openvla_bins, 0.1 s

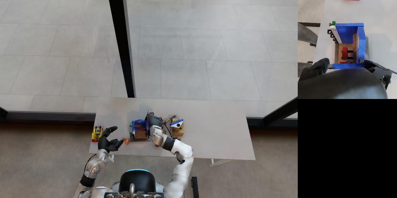R -16 159 1021, -52 46 72, -8 -87 49, 68, tips -23 46 131, -27 123 125, -51 43 53. L -157 176 906, 79 -62 -3, -44 -60 67, 79, tips 22 31 128, 22 118 127, 47 33 51. Camera 1110, 2 -45 -89

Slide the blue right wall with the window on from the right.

128 128 129 128 128 128 62 128 128 128 128 128 128 128 128 128 128 128 128 128 128 128 218 128 128 128 128 128 128 128 128 128
